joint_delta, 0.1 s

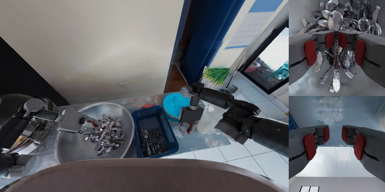R joints -40 103 -141 17 41 -82 -162, 350 -330 68, -31 -4 -95, 13 -99 0, 38. L joints -102 -65 96 -81 -58 84 76, 390 380 88, 12 -53 -84, -98 -21 0, 12. Torso joints 208. Base. Head 0 50. Camera 78 0 873, 63 0 -77, 0 -100 0

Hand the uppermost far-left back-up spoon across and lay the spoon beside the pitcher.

R500500500500500500500495 L500500500500500500500499 B500500500
